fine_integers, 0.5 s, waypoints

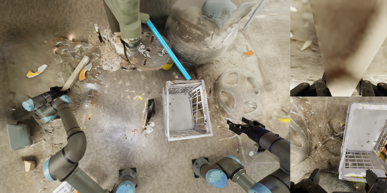R 377 -359 435, 49 2 -87, -3 100 0, 87. L 791 782 25, 57 -36 -74, 53 84 0, 50. Camera 425 181 1113, 20 -8 -98, -11 -99 6
37681,-35942,43549,-403,26240,144,8738,79053,78180,2451,6765,23287,-2562,4976

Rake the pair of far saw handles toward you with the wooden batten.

37681,-35942,43549,-404,26240,144,8742,76334,76362,2616,7273,23176,-2779,901
